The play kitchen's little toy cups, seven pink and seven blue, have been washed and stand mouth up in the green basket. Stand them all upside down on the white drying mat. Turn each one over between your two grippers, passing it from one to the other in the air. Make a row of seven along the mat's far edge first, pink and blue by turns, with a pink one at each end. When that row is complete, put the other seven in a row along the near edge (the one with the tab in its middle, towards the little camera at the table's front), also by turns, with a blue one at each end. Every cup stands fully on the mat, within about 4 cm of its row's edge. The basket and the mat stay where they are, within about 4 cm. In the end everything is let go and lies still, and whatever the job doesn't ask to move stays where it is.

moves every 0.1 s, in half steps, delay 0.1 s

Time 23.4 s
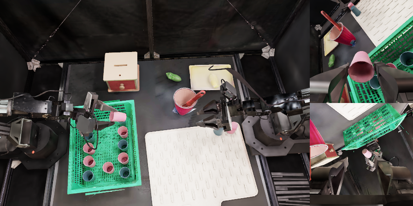C564 R526699326404528498486446417052 L465697326590541513519434573039

R401448477462502547500 L607452466507514432490
R401450479467500542500 L610460470505510438490
R403456479473496534500 L616462472506510442490
R427470485484496523500 L596470479505508458490
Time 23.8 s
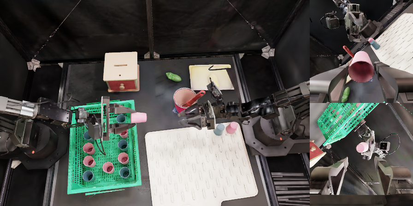C564 R511692323400508496498430429052 L483692322599510509501429570039

R449480488493496514500 L571480487502504474490
R474488494500498506500 L537488491501502488490
R490490495 L515492489
R498492496 L503494492
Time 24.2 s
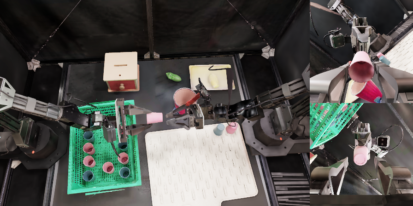C564 R504691322400503495501428431052 L492690321600500508494429570039

R500494496 L501494492
R500494496 L501494492
R500494496 L499494492
R500494496 L498494494
R500494496 L498496496
